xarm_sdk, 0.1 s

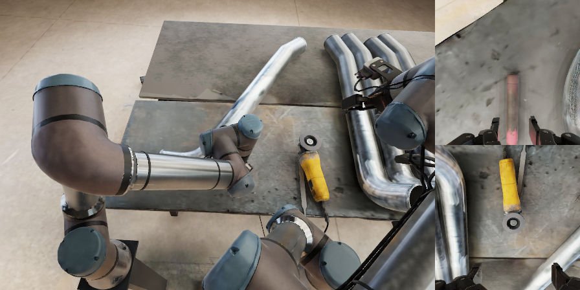R 373 -403 428, 49 0 -87, 0 100 0, 88. L 368 -68 66, 8 10 -99, 59 79 13, 40. Camera -119 -11 924, 57 1 -82, 5 -100 2
right.set_servo_cartesian([372.9, -403.1, 428.0, -179.9, 29.4, -179.7])
right.set_gripper_position(850)
left.set_servo_cartesian([368.3, -68.2, 66.4, 172.8, 0.0, 143.2])
left.set_gripper_position(386)

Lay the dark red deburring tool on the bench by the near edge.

left.set_servo_cartesian([369.0, -68.5, 58.2, 172.7, 0.0, 142.8])
left.set_gripper_position(392)
